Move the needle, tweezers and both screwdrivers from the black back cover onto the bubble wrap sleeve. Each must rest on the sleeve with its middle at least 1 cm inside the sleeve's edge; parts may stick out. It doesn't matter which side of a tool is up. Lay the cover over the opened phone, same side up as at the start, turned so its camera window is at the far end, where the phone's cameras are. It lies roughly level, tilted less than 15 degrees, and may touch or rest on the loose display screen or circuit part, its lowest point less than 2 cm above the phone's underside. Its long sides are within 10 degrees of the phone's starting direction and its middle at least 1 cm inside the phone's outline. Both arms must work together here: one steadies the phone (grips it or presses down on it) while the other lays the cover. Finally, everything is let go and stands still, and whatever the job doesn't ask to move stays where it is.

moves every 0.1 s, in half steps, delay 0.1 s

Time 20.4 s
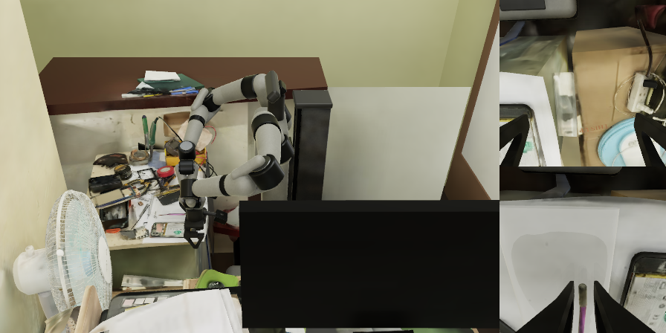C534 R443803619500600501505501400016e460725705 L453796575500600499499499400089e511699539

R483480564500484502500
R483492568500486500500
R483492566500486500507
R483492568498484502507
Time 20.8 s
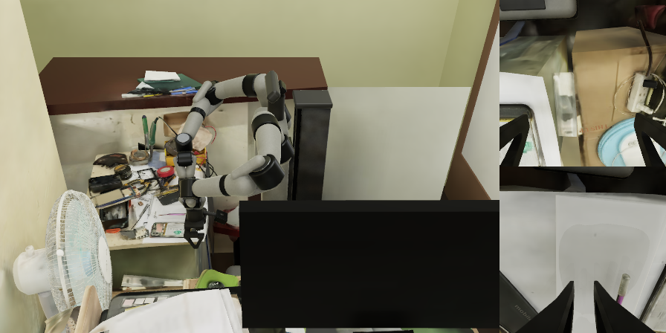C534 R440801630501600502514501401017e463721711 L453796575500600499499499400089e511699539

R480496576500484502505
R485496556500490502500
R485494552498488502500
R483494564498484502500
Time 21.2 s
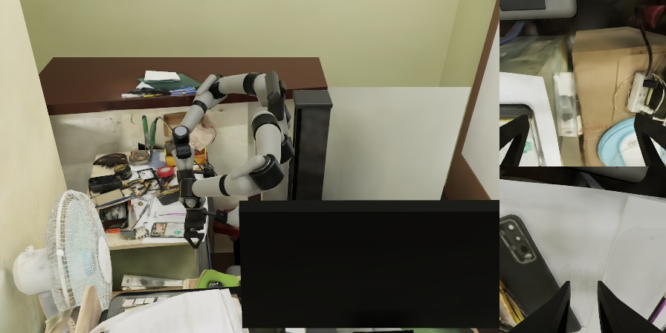C534 R438800642500600500526500403023e467717718 L453796575500600499499499400089e511699539

R478496580502486502500
R481498558502492502500
R487496546500492500506
R489496544500490500506
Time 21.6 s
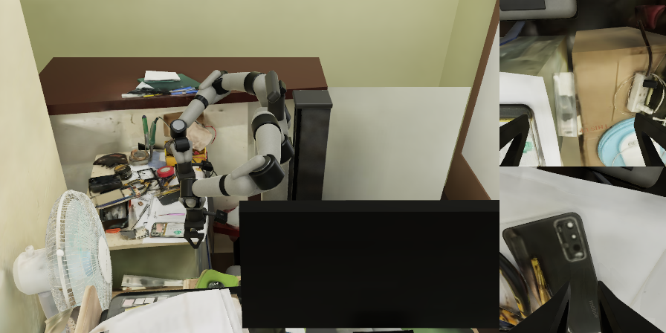C534 R436800653500600500534500406025e471715722 L453796575500600499499499400089e511699539

R487498548500490500500
R489500540500492500500
R493500530
R498500524500496500500
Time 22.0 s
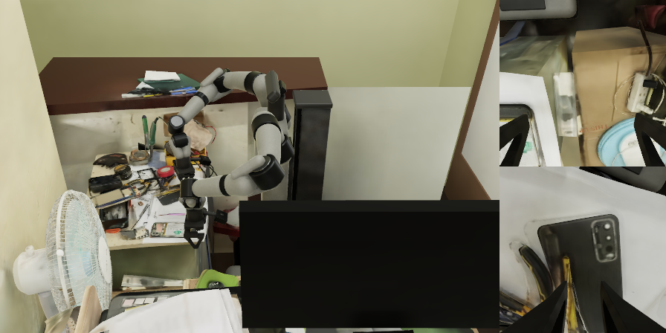C534 R434800660500600501539501408028e472714724 L453796575500600499499499400089e511699539

R496504518
R498510510
R502512506
R500510506
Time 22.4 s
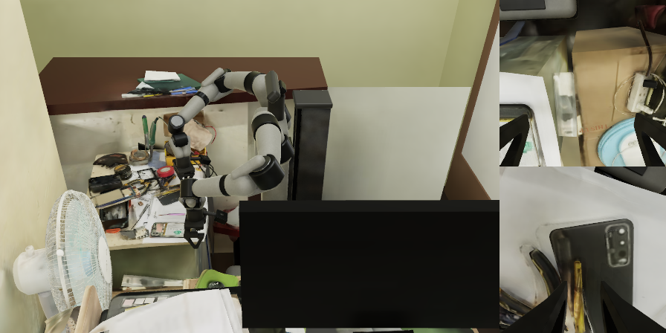C534 R433802662499600501540501408028e473715725 L453796575500600499499499400089e511699539

R498510506
R498510506
R500506504
hold
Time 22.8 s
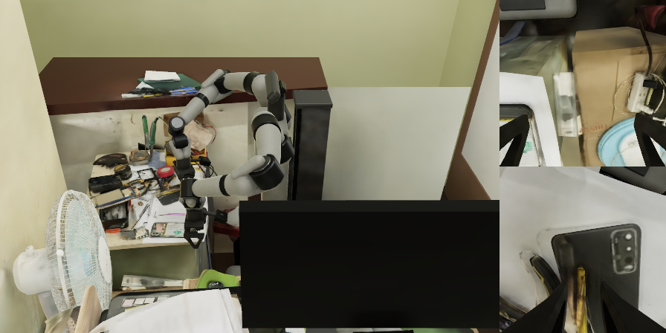C534 R433804663499600501539501408028e473716725 L453796575500600499499499400089e511699539

hold
hold
hold
hold
hold
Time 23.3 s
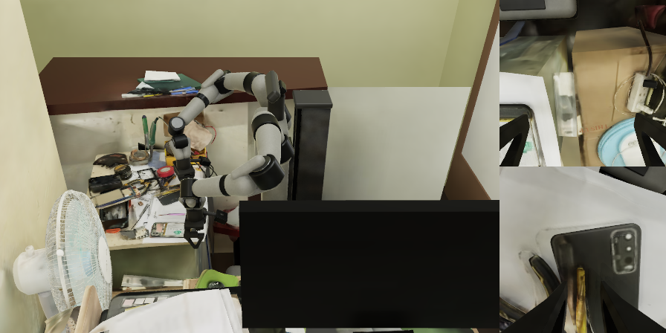C534 R433804663499600501540501408028e473716725 L453796575500600499499499400089e511699539

hold
R500504504500496500492
R498508506500496500492
R500512506500498500494
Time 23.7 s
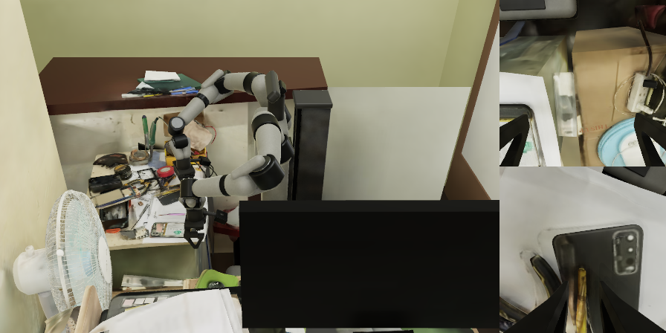C534 R433804663499600500541501409020e473716725 L453796575500600499499499400089e511699539

R500514502
R500512500500500498495
R500510500500500500495
R498508500500500500493
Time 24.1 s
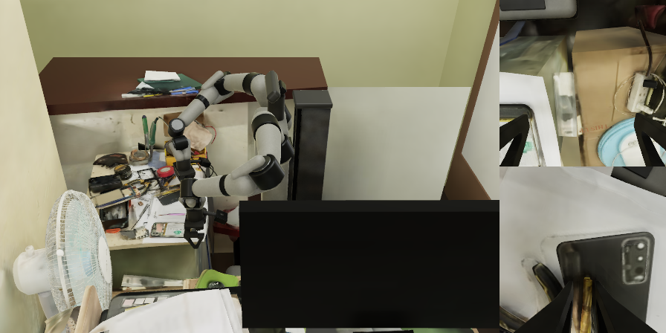C534 R433806665500600501541501409016e473718725 L453796575500600499499499400089e511699539

R500506496
R502504496500500500486
R502504498500500500489
R502504498500500500495
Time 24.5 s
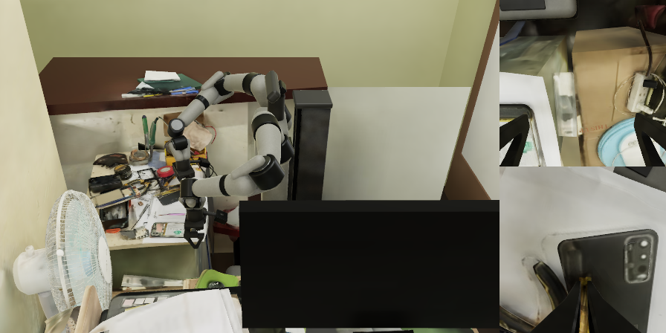C534 R432807665499600500541501409005e473718725 L453796575500600499499499400089e511699539

R502502498500500500495
R502502498500500500495
R502494498
R502486498
R500474500
R500464500
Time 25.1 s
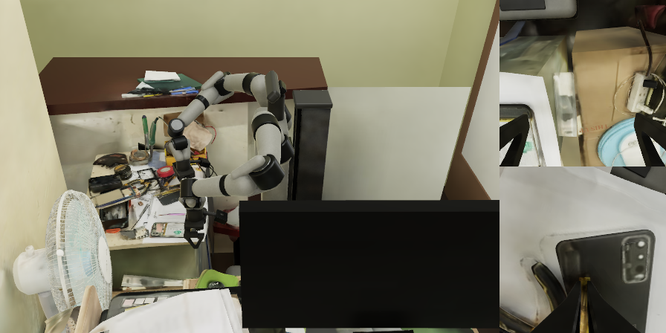C534 R433806664500600500541500409005e473717725 L453796575500600499499499400089e511699539

R500466500
R500474502
R500486504
R502492502
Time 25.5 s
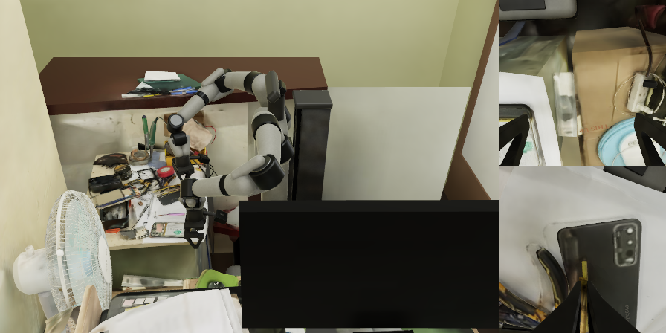C534 R432801663499600500541500409005e474714725 L453796575500600499499499400089e511699539

R502494502
R502496502
R502496502
R502494502
R502496502
hold
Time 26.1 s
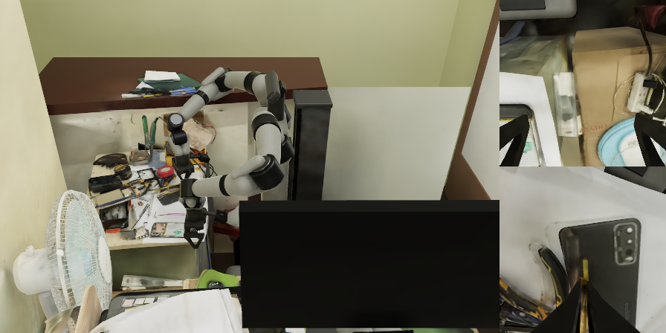C534 R432800664499600500541500409005e474714725 L453796575500600499499499400089e511699539

hold
hold
R508500476500506500495
R517500452500514500495
R521498432500518500495
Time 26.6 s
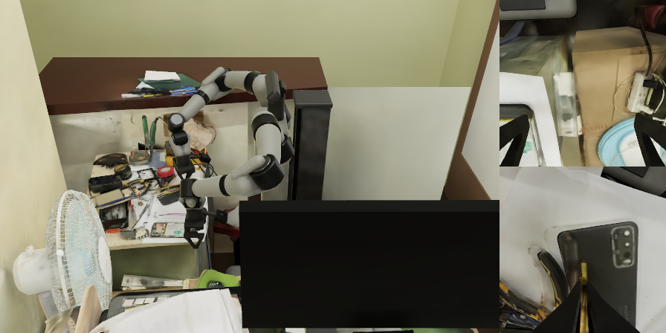C534 R434801661500600501536501407005e473714724 L453796575500600499499499400089e511699539

R522494422498516502495
R522496420498516502495
R513498450500510500495
R513498450500512500495
